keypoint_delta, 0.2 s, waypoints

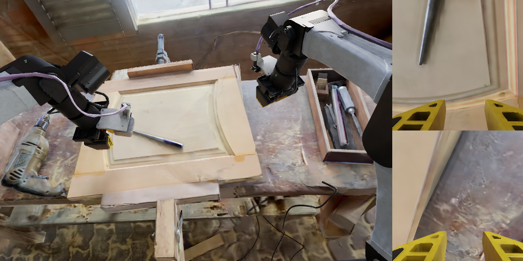R 154 510 480, -13 97 18, 90 4 43, 31. L -279 489 371, 13 98 13, -7 14 -99, 34. Camera 666, -9 79 60, 99 11 0

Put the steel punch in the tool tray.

R462492488491495501477497508 L477473499515500519509488527
